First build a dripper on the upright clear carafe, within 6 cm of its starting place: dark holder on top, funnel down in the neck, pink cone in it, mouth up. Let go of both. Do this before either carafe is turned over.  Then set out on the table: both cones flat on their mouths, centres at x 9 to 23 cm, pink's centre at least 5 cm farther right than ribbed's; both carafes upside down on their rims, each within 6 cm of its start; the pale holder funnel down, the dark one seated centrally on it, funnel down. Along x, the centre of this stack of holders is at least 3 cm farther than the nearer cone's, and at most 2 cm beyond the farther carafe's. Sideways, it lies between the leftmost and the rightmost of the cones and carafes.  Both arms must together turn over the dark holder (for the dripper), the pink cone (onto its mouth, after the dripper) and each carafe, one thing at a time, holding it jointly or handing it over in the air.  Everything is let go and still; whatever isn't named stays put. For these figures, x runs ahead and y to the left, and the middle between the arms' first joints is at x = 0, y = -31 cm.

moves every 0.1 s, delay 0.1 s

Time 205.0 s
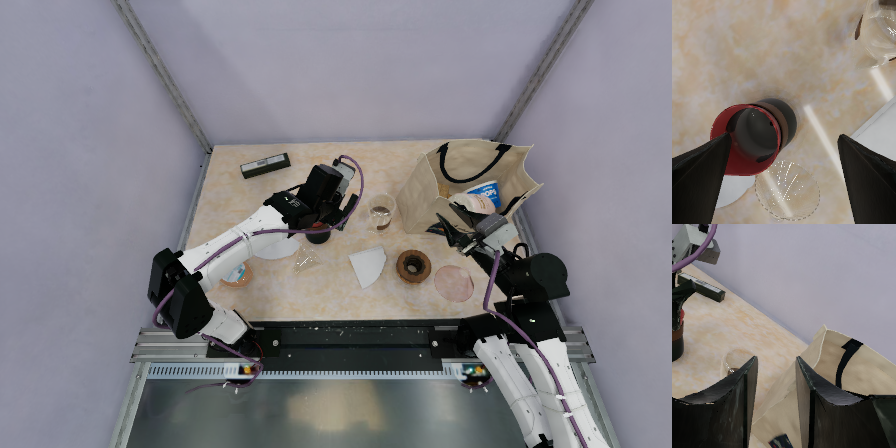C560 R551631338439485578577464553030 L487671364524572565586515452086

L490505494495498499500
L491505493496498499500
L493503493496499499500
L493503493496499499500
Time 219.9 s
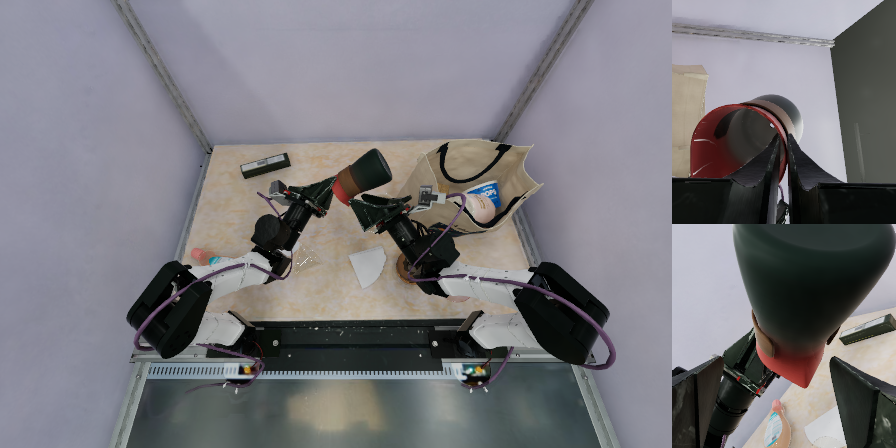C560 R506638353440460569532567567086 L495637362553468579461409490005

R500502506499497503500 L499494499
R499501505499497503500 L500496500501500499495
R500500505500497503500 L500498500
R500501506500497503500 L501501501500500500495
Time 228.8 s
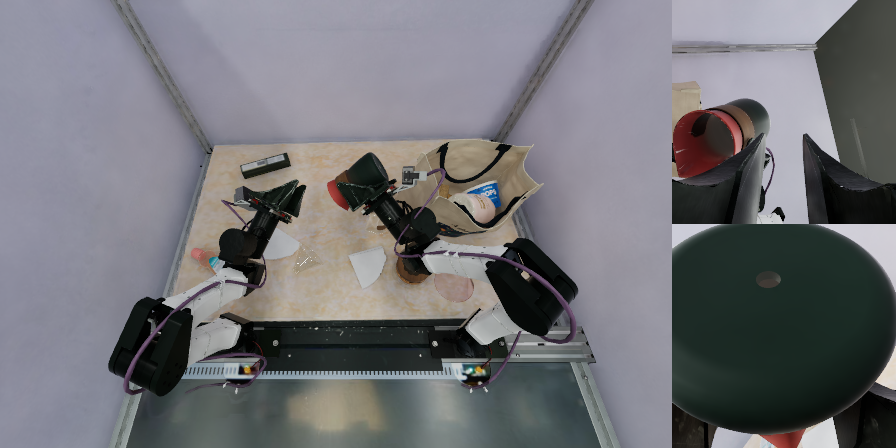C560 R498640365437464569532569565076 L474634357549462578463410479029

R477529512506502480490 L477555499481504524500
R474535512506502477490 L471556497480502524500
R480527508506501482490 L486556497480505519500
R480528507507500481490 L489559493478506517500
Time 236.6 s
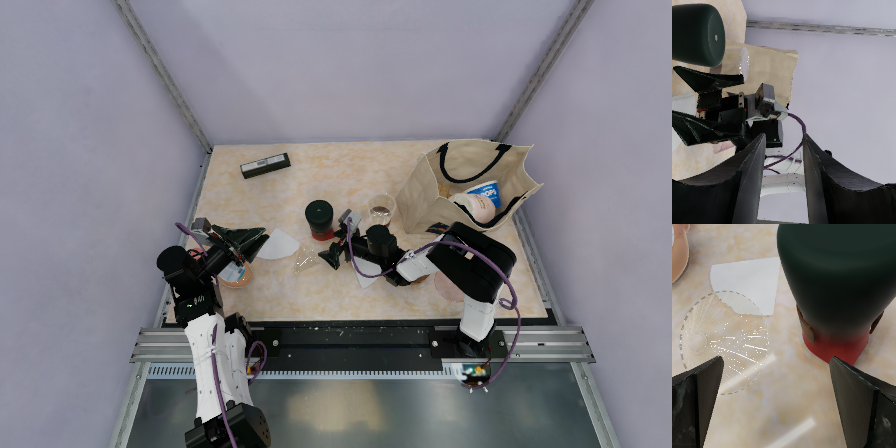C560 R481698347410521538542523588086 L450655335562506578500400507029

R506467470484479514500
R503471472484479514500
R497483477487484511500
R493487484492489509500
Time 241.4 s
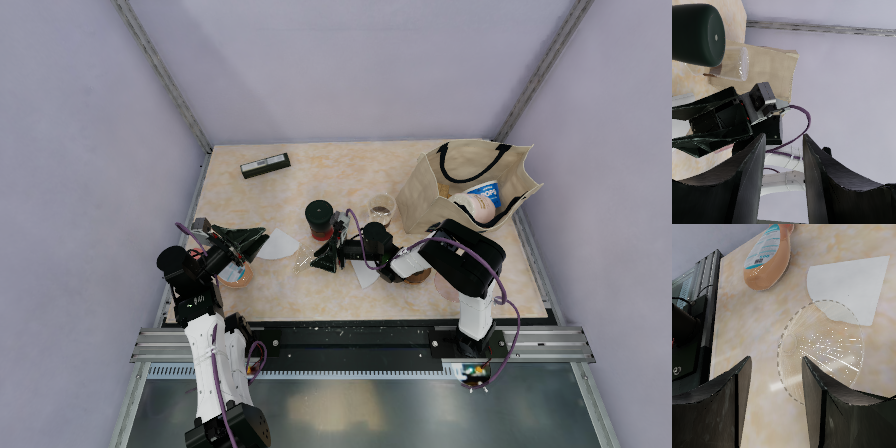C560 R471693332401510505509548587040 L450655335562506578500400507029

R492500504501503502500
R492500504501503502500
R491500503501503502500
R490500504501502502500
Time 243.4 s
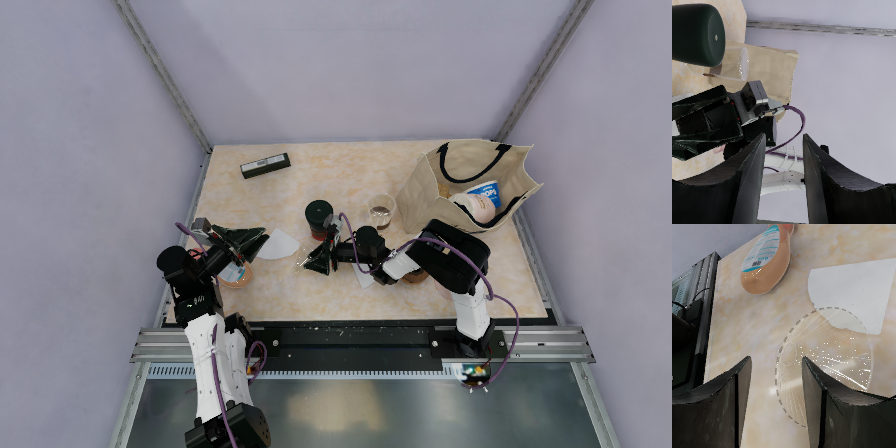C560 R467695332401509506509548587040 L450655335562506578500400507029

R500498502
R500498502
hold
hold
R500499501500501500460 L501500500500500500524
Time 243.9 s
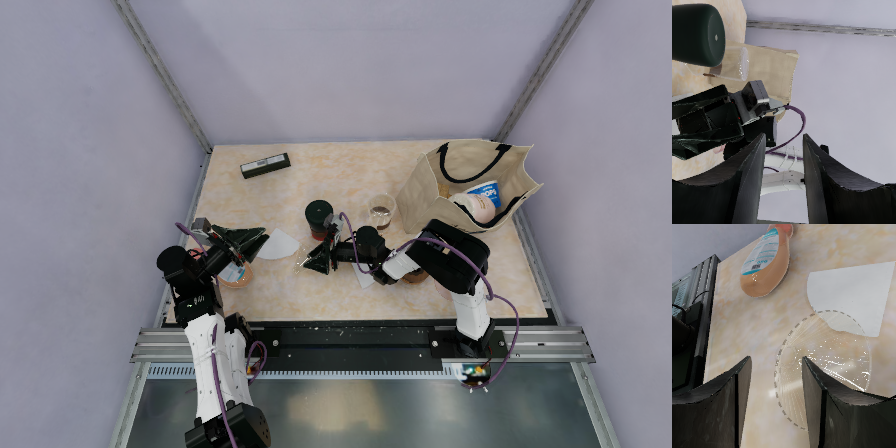C560 R466695333401508507510547587040 L450655335562506578500400507029

R500499501500501500460 L500500500500500500524
R500499501500501500474 L500500500500500500518
R500501500500500500495
R500500500500500500495
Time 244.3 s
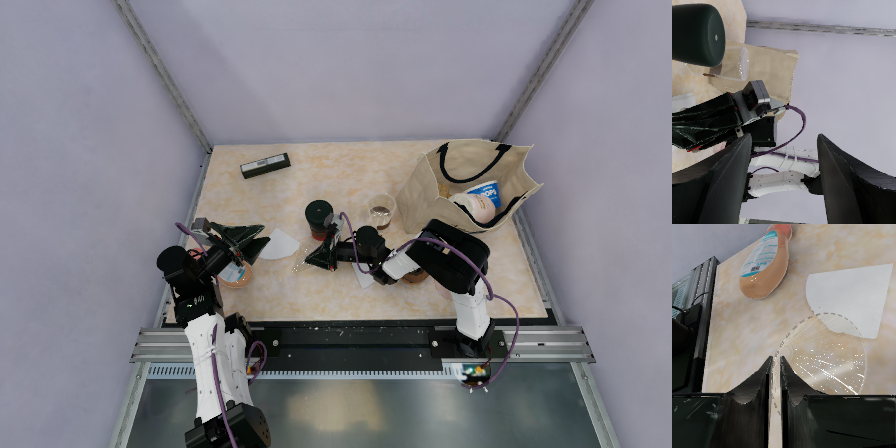C560 R466695333401508507510547588005 L450655335562506578500400507053

R500501500500500500495
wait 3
L501500498502500503500
L501499497505500505500
L501498495509501509500
L500497494512501511500
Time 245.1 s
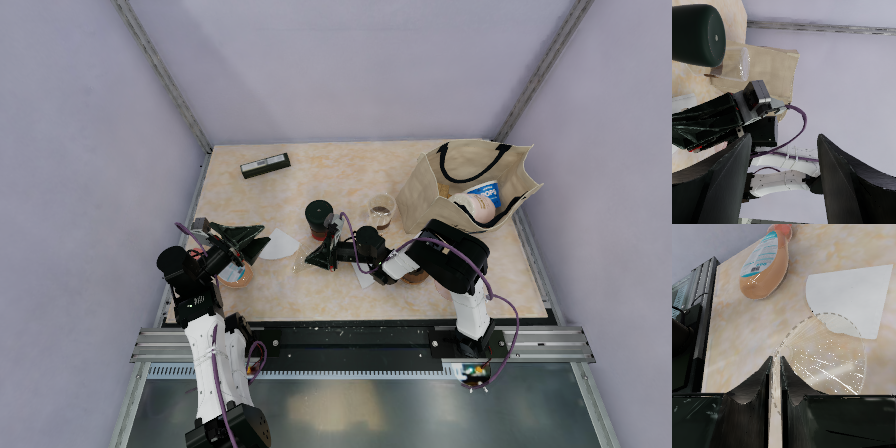C560 R466695333401507507510547588005 L450655335562505578501400506053

R500496500 L500498493515501514500
R500491500 L501498492517501517500
R500483500 L500499492519500519500
R500475500 L499499493519500520500
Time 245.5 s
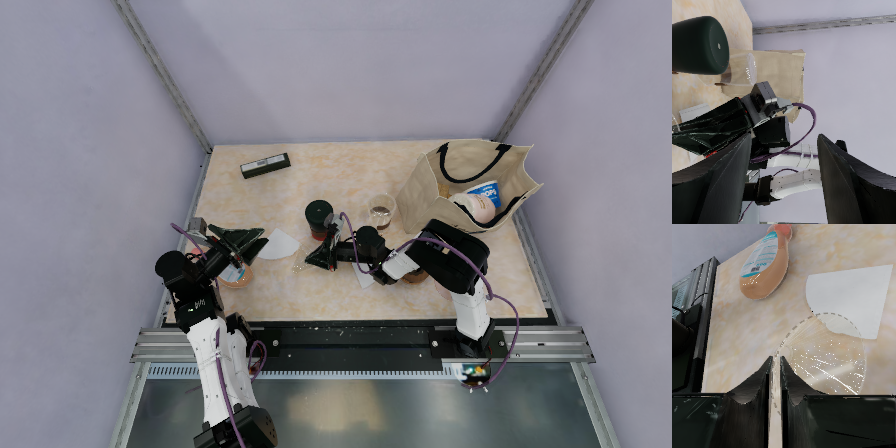C560 R466695333401507507510547588005 L450655333561503579512401495053

R501463500 L492505498515497520500
R501452500 L486510502511495519500
R501443501500501506495 L484514507502494512500
R502441501498502509495 L485517509494494504500
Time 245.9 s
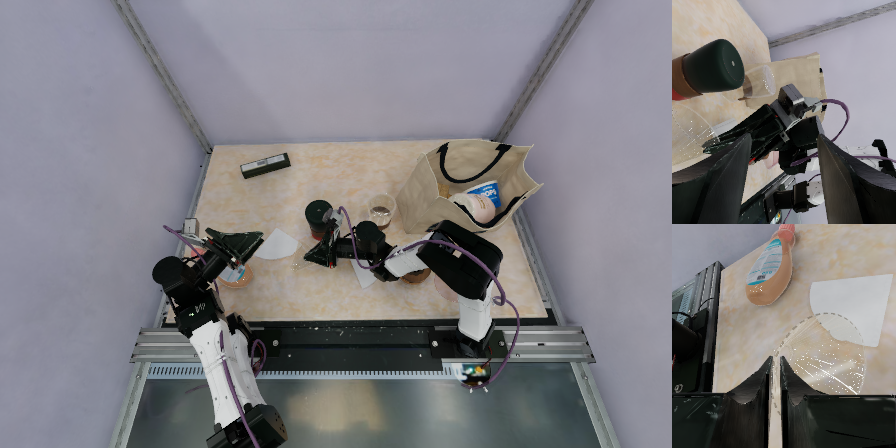C560 R466687333401508507510547587005 L446656334557503582529406483053

R503455500497502507495 L490515507491497499500
R505456501496502509495 L495510506489497495500
R507451502495502511495 L499504505490498494500
R507448503495502513495 L502500504492498494500
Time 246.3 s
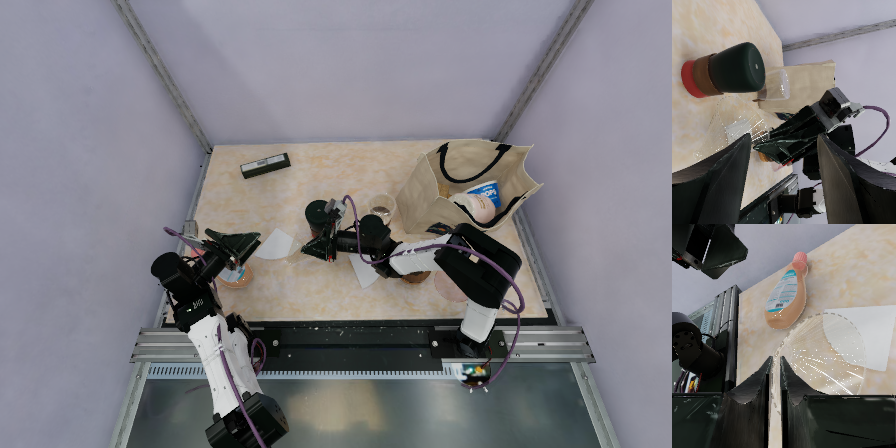C560 R466676333400501508508551586005 L443662335554510583528404493053

R512441504495503515495 L509495503492500491500
R518436508494505517495 L515490502492502488500
R520439511495506517495 L516489501493502488500
R524440515494507517495 L518487503493502487500
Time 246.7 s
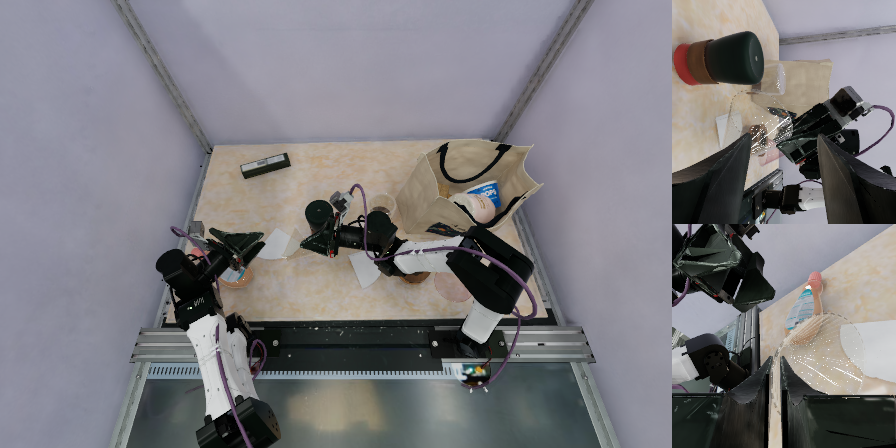C560 R468664334401492510504558581005 L447663335557512581519402501053

R527446517494507516495 L520487505494501488500
R527453518493507513495 L521487506496501489500
R528460519494507513495 L520488508497500491500
R526467518495507512495 L514490511499497493500
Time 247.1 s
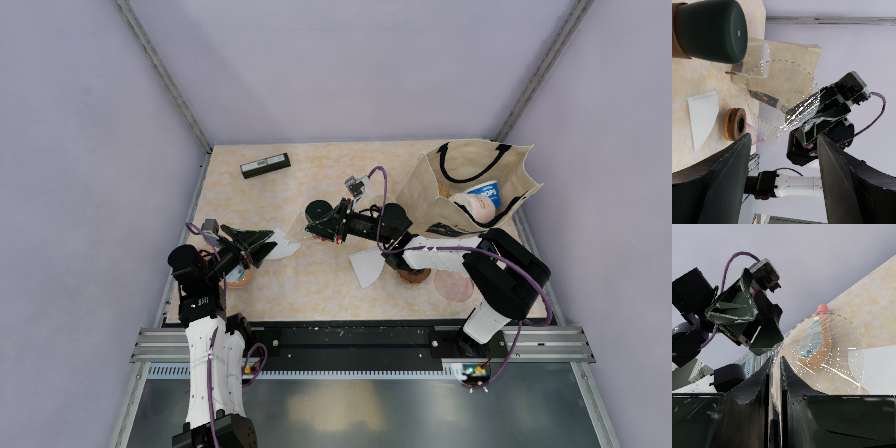C560 R473652339403481518501564577005 L455661334564511576509401507053

R524474516496506511495 L511493513499496494500
R522479514497506510495 L509495513499495495500
R518483508499504508495 L504495511500496497500
R514491503500503506495 L502494510501496498500
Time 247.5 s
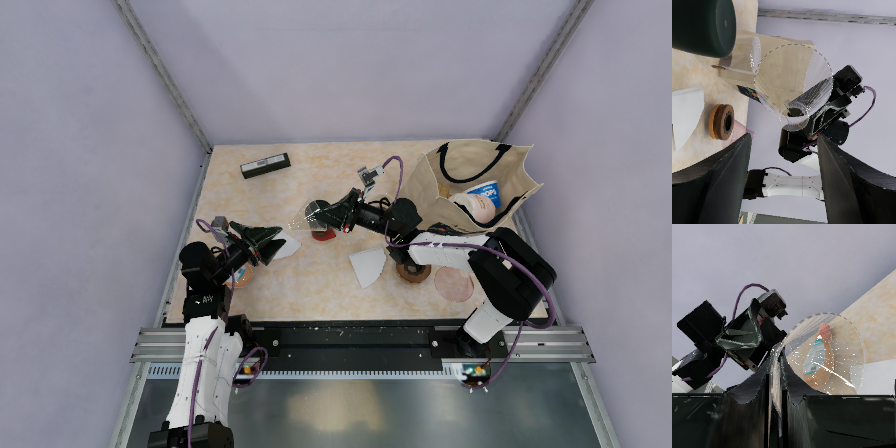C560 R478646345406474524500568573005 L460660336565510575504401510053

R511499501500502503495 L501494509502496498500
R510506500500502502495 L503494508502497499500
R510510501 L505494506503498499500
R509514502499503501495 L505495505502498499500
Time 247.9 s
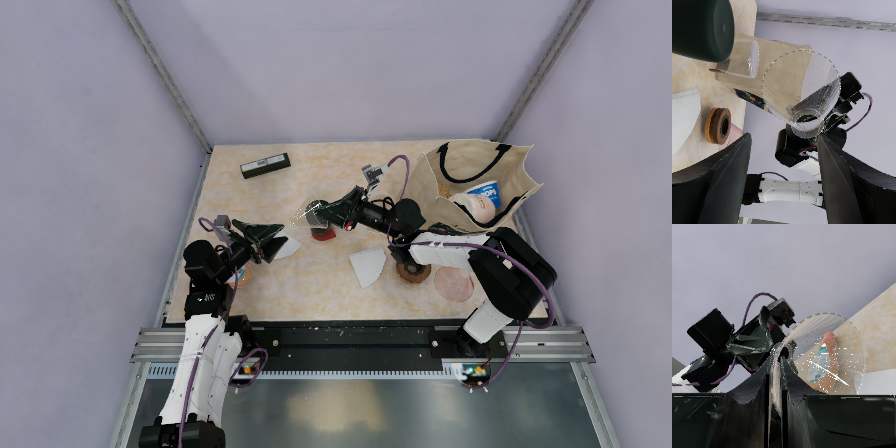C560 R479644345408470524497567574005 L461660338564510576503401511053

R508516503499503500495 L504494506502497499500
R508514503498503500495 L503495505502497499500
R508509503 L501495505502497499500
R508506503 L499495504502498499500
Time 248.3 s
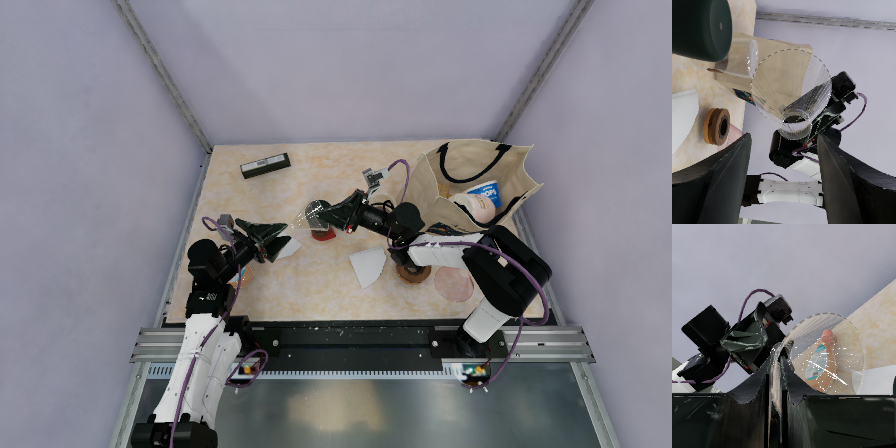C560 R479646345408470524497568574005 L463660338564510576503401511053

R508505503 L499495504502498499500
R507506503 L500496503
R507507503 L501495502
R507507503 L500495502
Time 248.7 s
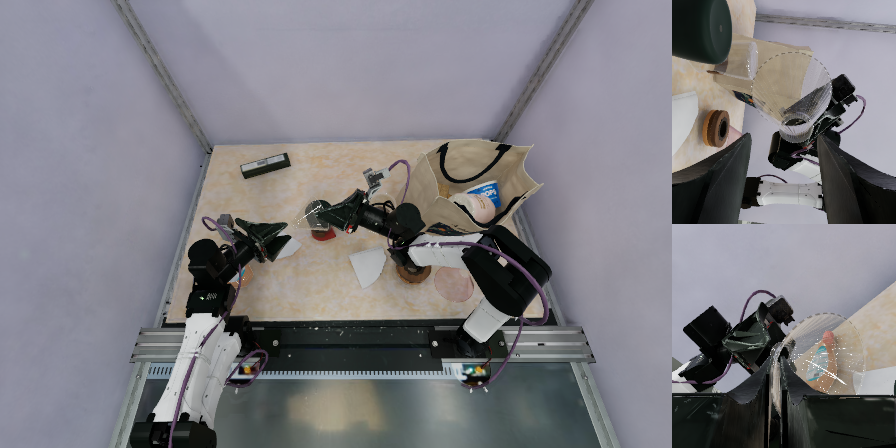C560 R479646345408469524496567574005 L463660339563510577502401511053

R507507503 L500495502
R507507503 L500495502
R507507503 L500495502
R507507503 L500495502
R506506502 L500496502
R504502501 L500497501
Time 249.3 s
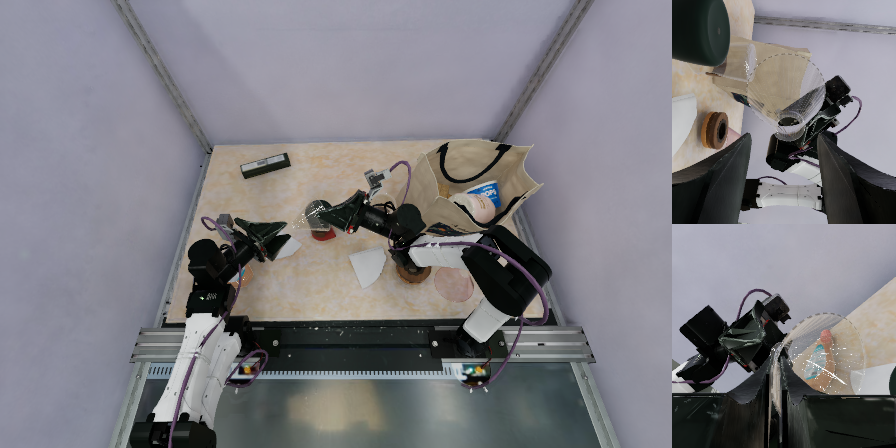C560 R480648346408470526498568573005 L463659339563509577502401510053

R503499500
R502497499
R502497499
R501497499
R501497499
R501497499
R501497499
R501497499
R501497499
R501497499
R501497499
R501498499
R501498499
L503501501
R500499500 L506502501500500501500
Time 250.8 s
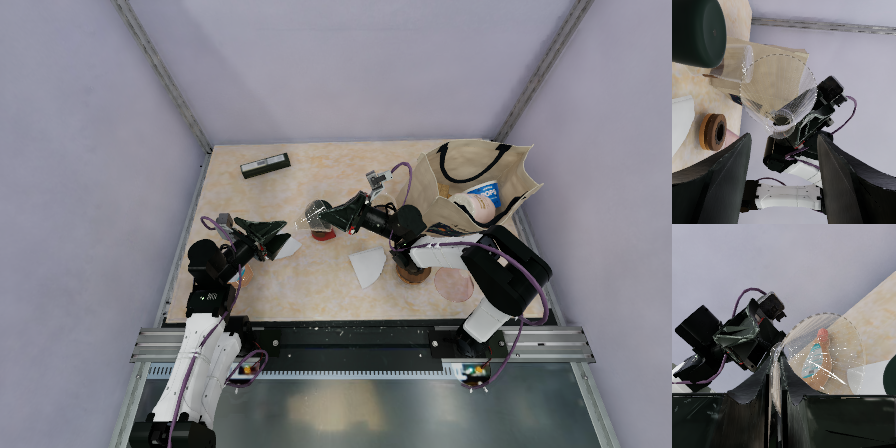C560 R481649346408470527499569573005 L463659339563508578502400509053

R500500500 L509503501
L508502502500500502500
R500501500 L505502503
R500502500 L504501505
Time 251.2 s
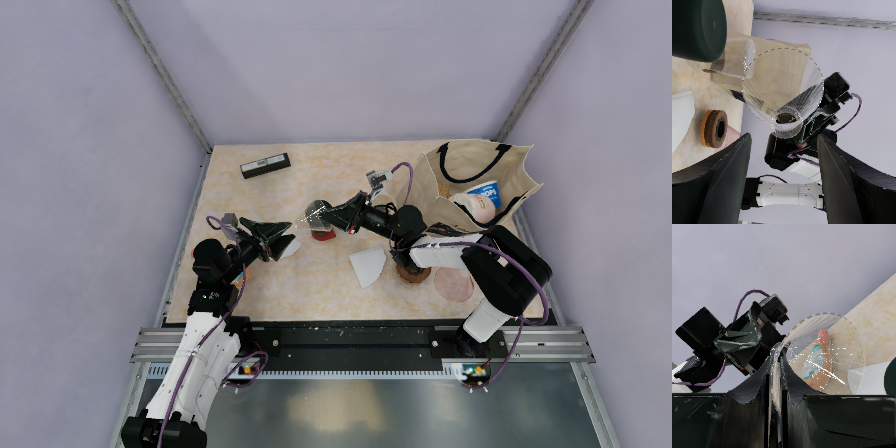C560 R481648346409470527499568573005 L466660339564509576502401510053

R500503501 L505499506
R499503501 L506498506
R499502501 L506497506
R499503501 L505496506503498501500
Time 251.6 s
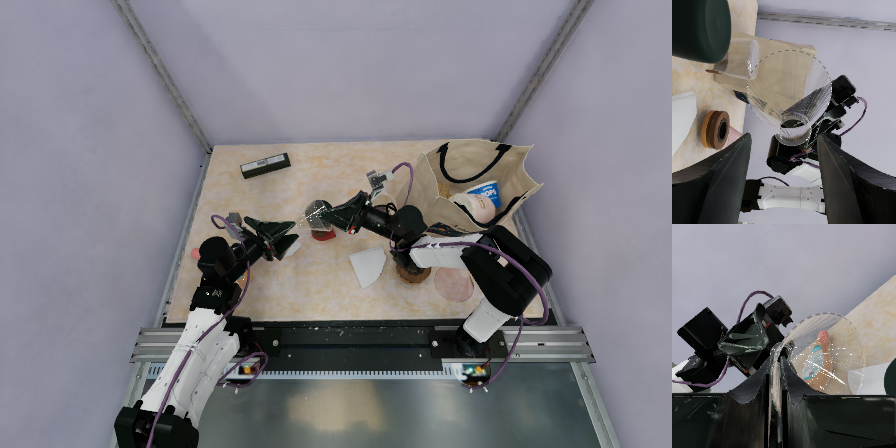C560 R481648346409469527498568573005 L468661340564511576503401512053

R499503501 L505495506503498501500
R499503501 L506495506503498500500
R499503501 L505495506503499500500
R499503501 L503494505503499500500
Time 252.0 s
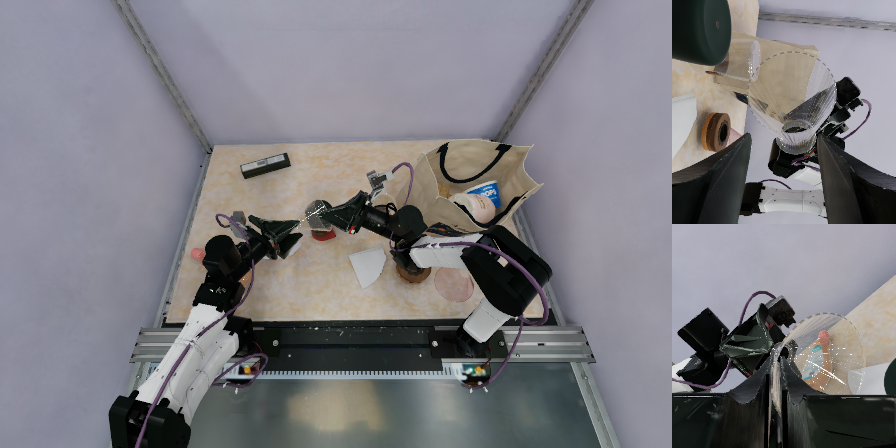C560 R481648346409469527498568573005 L470662341564511576504401512053

R499503501 L500494504503499500500
R499503501 L499493502
R499503501 L499493501
R499503501 L499493500
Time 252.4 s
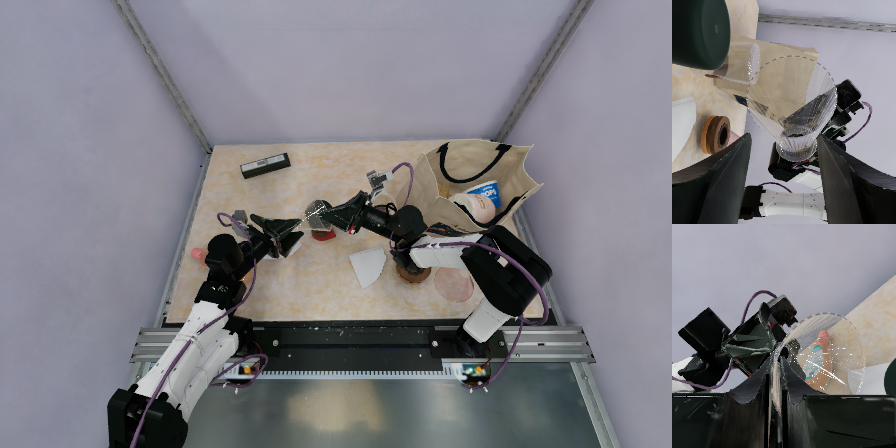C560 R481648346409469527498568573005 L470662342563511577504401511053

R499502501 L500494500
R499502501 L500494500
L500494500
L500494500
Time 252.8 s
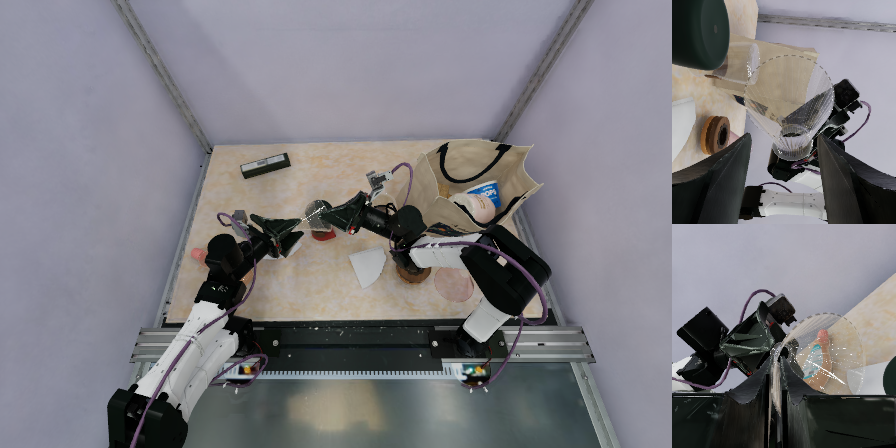C560 R481649346409470527499568573005 L470662342563511577504401511053

L500494500
L500494500
L500494500
L500494500
L500494500
L500494500
L500495500
L500495500
L500496501
L500496501
L500496501
L500496500
L500496500
L500496500
L500497500
L500497501
L500497501501500500460
L500497501501500500460
L500496500501500500460
R500498499 L500498500500500500469
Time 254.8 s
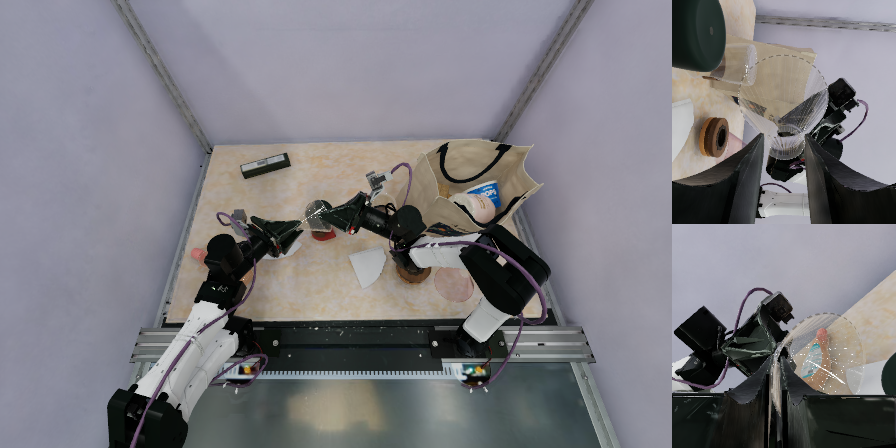C560 R481649346408470527499569573005 L470661343563510577504401510031

R500498499 L500498500500500500469
R500498499 L500499500500500500469
R500498499
R500498499
hold
R500498499
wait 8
R500499500500500500525
R500499499500500500525
R500499500499500500522
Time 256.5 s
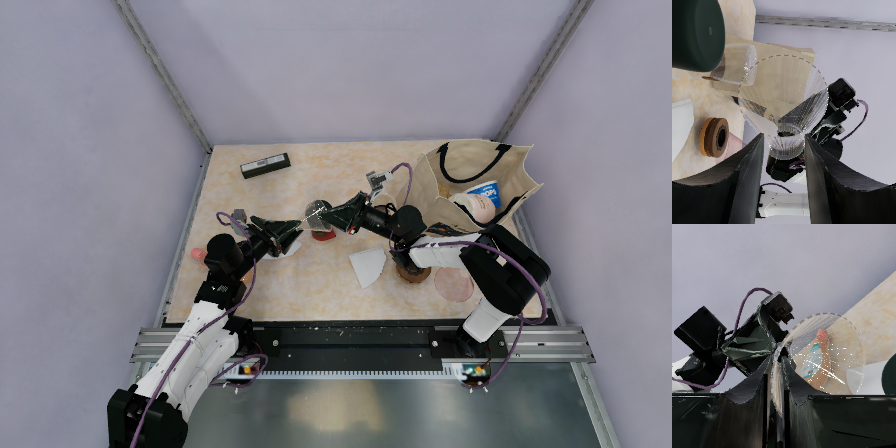C560 R481649346409470527499569573017 L470661343563510577504401509031

hold
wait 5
R504499500
R508499501
R516498501
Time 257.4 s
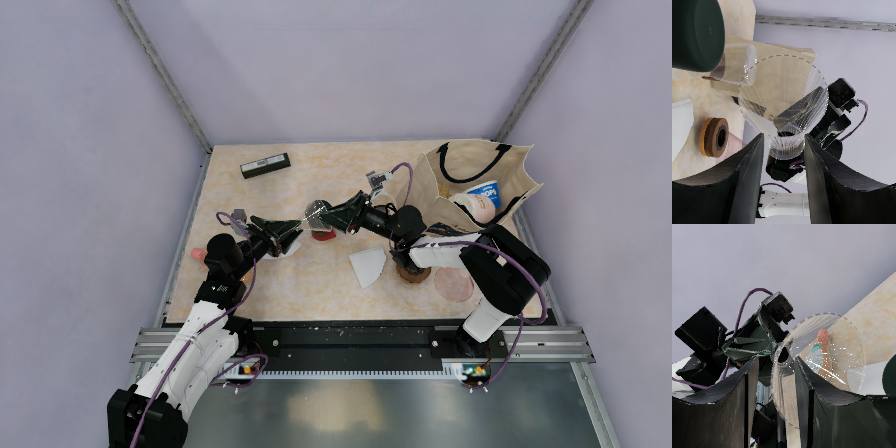C560 R481649346409470527499569573029 L470661343563510577504401509031

R522499502
R530501500
R534506497499498497500
R539508495498497496500 L504502500497500503490
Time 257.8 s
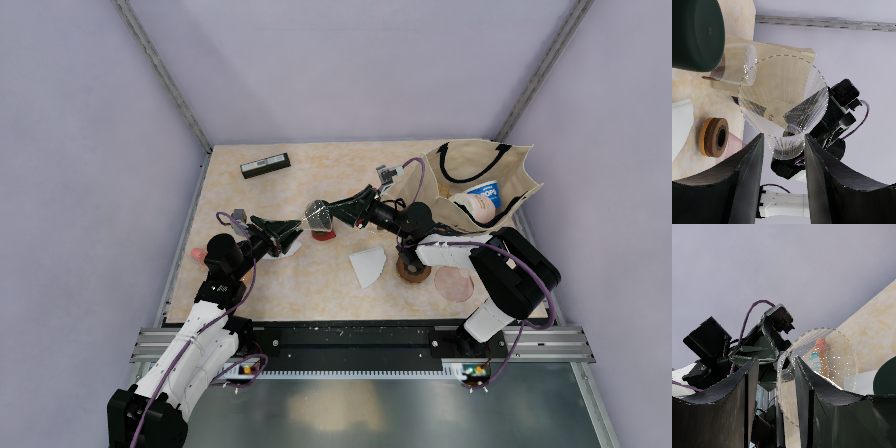C560 R487645349410467529499568574029 L470661343563510577504401509031

R543506494498496496500 L509504500495500506490
R531507492498495497500 L508503500495500506490
R526509489498495497500 L511507499494500511490
R522511488497494497500 L512515499491499516490
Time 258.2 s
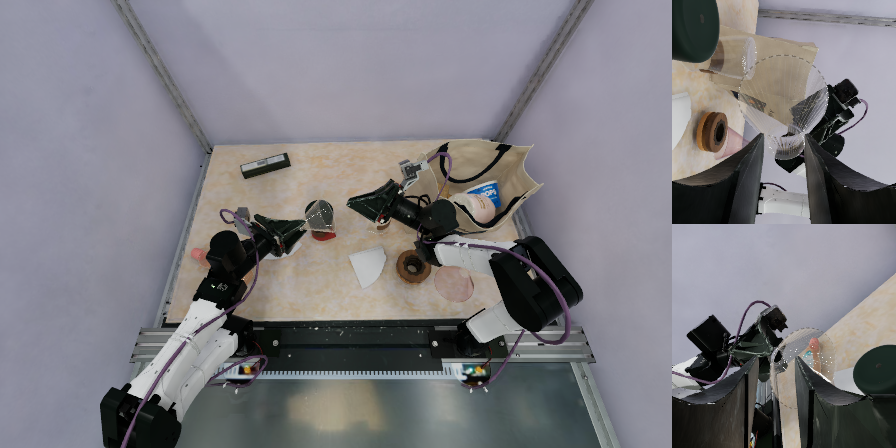C560 R500642351411467530501567574029 L474659342564513575506401512031

R518513489497495496500 L515521495488500521490
R513510491498496497500 L517524490487502524490
R504510490498496498500 L512528488486501527490
R501513491497496498500 L509531486486501528490
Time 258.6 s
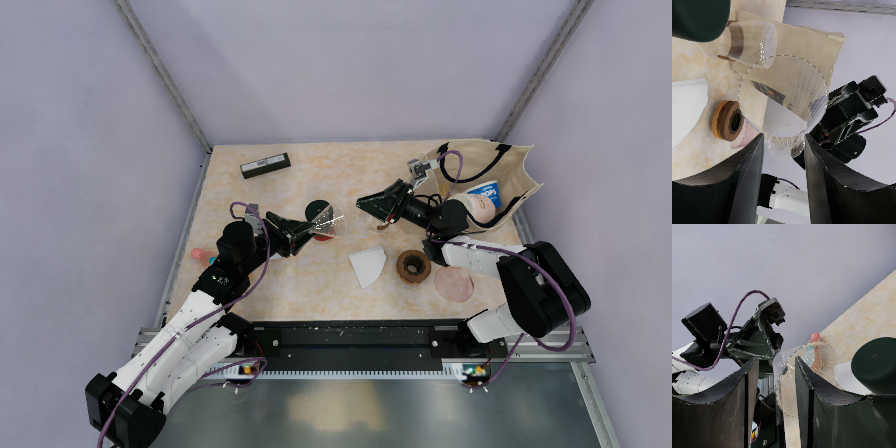C560 R504641350410468529500567574029 L480661339564530571521404521031

R501514493497497498500 L507533483486501529490
R501514493497498497500 L505533481486501530490
R501514494498498497500 L504534480486501530490
R501514494497498497500 L503532480486501530490
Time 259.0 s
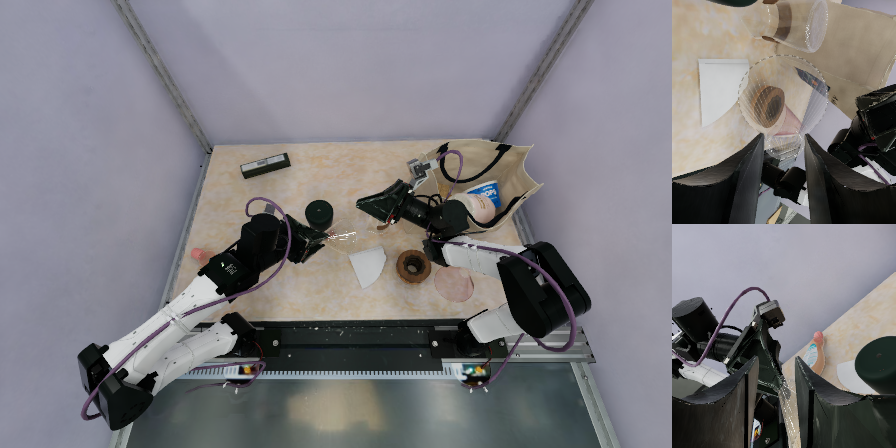C560 R504641349410468528499567574029 L486667333557554562545416532031

R501515494497498497500 L502532480487500529490
R501515494497498497500 L502533480487499529490
R501514494497498497500 L500532479487498529471
R501514494497498497500 L498529479488498530471
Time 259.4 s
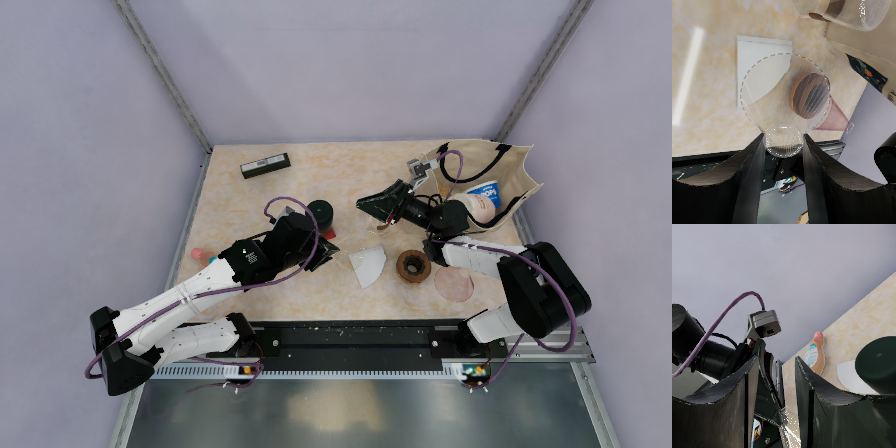C560 R504641349410468528499567574029 L491673326544573551566434537029

R501514494497498497500 L494526480490498530471
R501515495497498497500 L491525480491499530490
R501515495497498497500 L487525481491500531490
R501513496497499498500 L484525482491500532490
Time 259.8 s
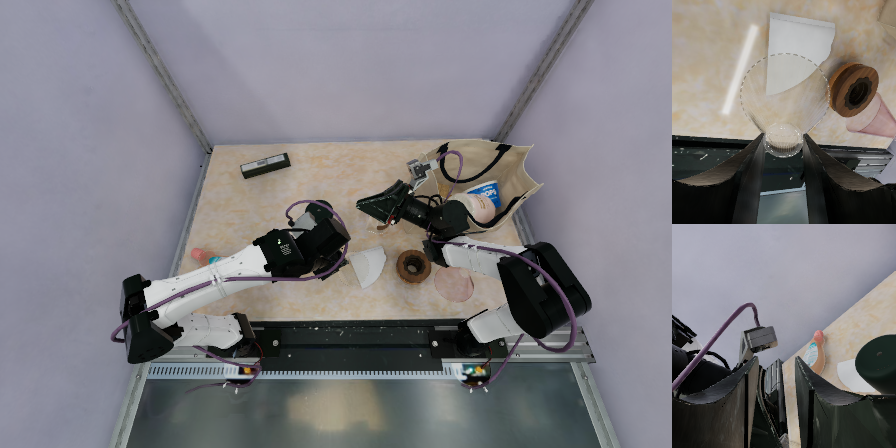C560 R504642348409468527498568574029 L494678320526587542580456540029

R501511497498499498500 L482524482491501532490
R501511497498499498500 L480524481491502532490
R501509497 L478527482493502530490
R501509497 L477528485495501526490
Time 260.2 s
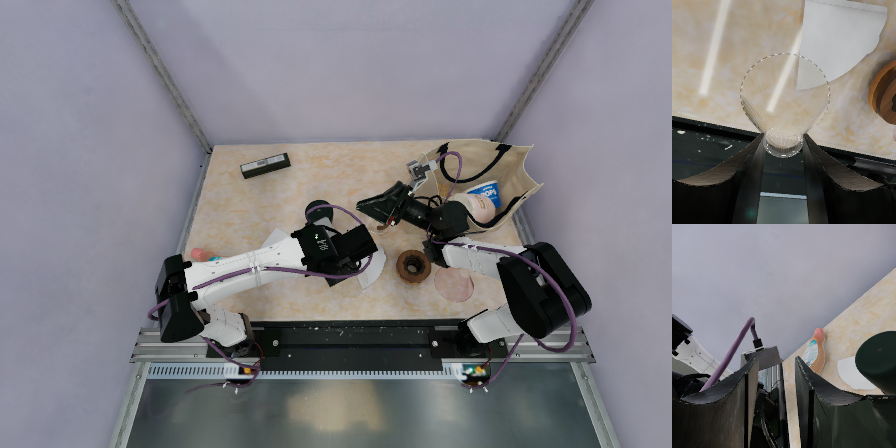C560 R504642348409469527499568573029 L496683315506594534589480540029

R501509497 L476524489497500521490
R501510497 L478520494498499515490
R501510497 L480517498500499511490
R501508498 L481518499500499509490
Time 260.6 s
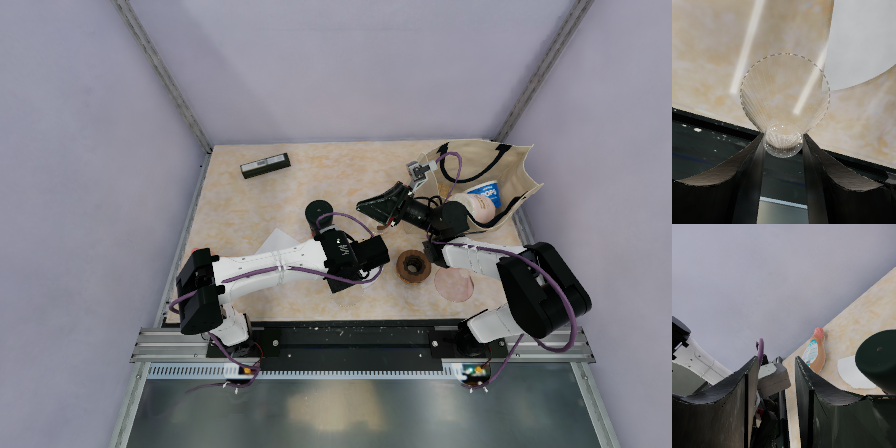C560 R504643348409469527499568573029 L495688312495595531592492539029

R501506499 L480520499500499510490
R501506499 L480520498500499510490
R501506499 L481520499500499509490
R501506499 L481520499500499509490
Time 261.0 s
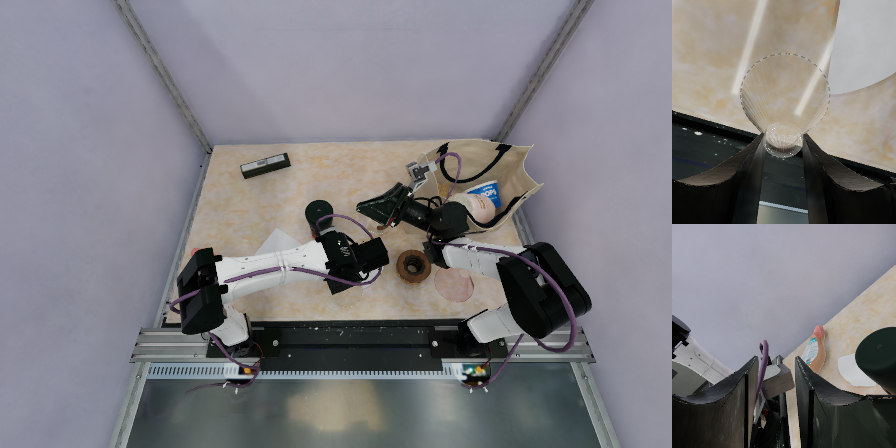C560 R504643348409469527499568573029 L494691312494595531592493539029

R501506499 L481521498500499509490
R501506499 L482518499500499509490
R501505499 L482516499500499509490
R501503500 L481513498500500509490
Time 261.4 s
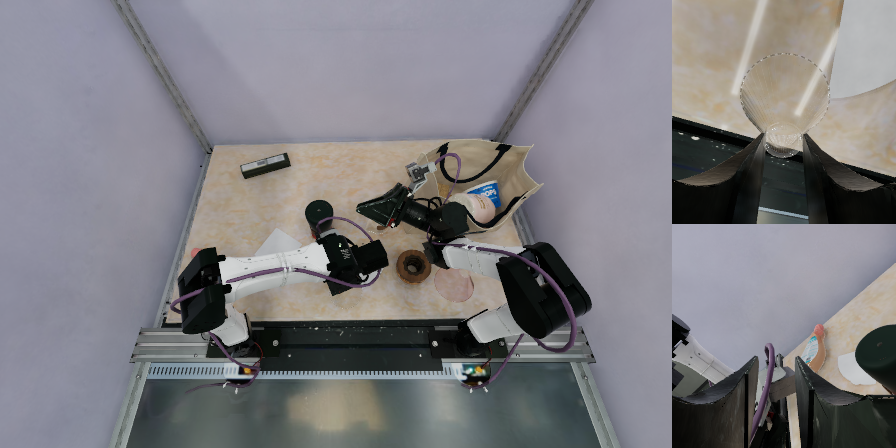C560 R504644347408470527499569572029 L495693312494595531592493539029

L480512498500500509490
L479512498499500509490
L479511498499500509490
L480511498500500509490
